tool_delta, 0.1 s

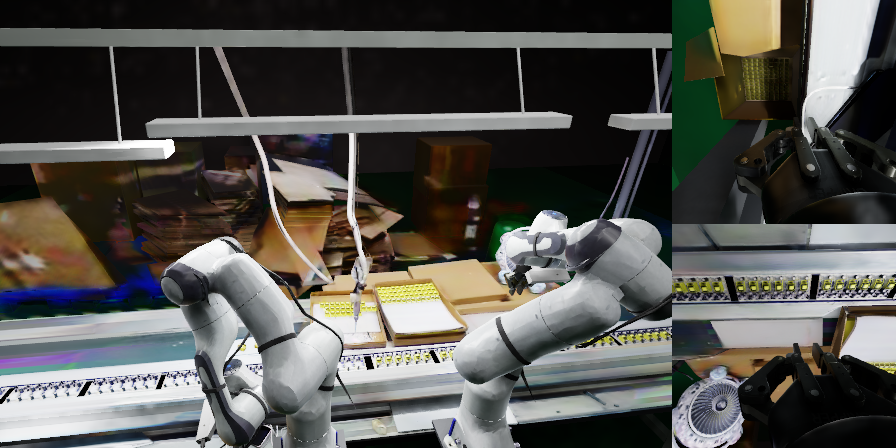R 640 760 1138, -4 97 25, -99 0 -12, 24. L -291 1111 790, 0 100 0, -12 0 99, 17. Camera 1124, 0 40 92, 100 0 0

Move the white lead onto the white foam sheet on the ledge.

R500500500500500500499 L500499502500500500499
